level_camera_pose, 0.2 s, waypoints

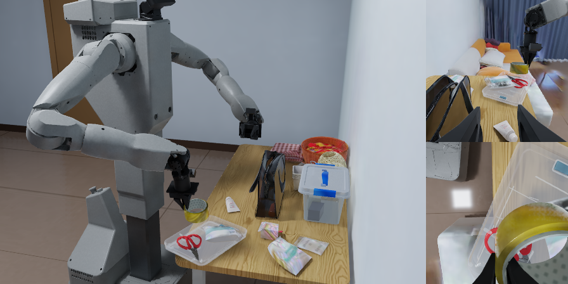R -100 774 1435, 8 98 20, 97 -3 -25, 10. L 149 643 1840, -25 0 -97, -97 -1 25, 35. Base. Head 0 57. Camera 907, 0 34 94, 100 0 0
R475693609508598520597497475010 L537661710475500403403499525035 B500500500 E500500

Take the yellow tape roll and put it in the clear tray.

R472697600504600507597498475000 L537661710475501403403499525036
